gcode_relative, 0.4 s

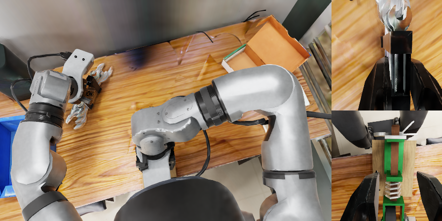R 153 15 105, -27 3 -96, 14 99 -1, 41. L 399 135 47, 26 -25 -93, -61 -79 3, 19. Camera 87 15 698, 30 -8 -95, -27 -96 0

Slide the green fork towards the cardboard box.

T1 G91 G1 X-0.4 Y-0.1 Z0.2 A0.0 B0.2 C-0.1 S40.4
T2 G91 G1 X0.5 Y-0.2 Z-0.5 A-0.2 B-0.1 C-0.5 S0.0
